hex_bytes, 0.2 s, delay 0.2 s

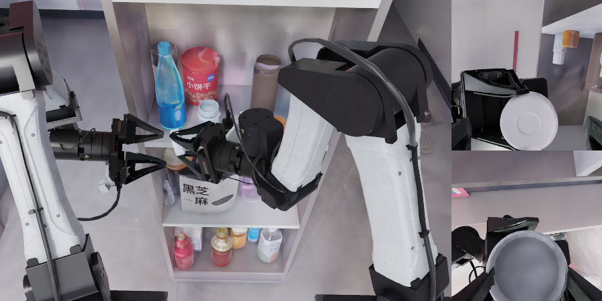R -76 532 464, -87 22 44, 19 97 -12, 50. L -122 544 464, 96 22 14, -17 10 98, 84. Camera 283, 2 76 65, 100 -2 0

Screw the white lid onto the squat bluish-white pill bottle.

800800800800800800A1F8038028717F0809817276
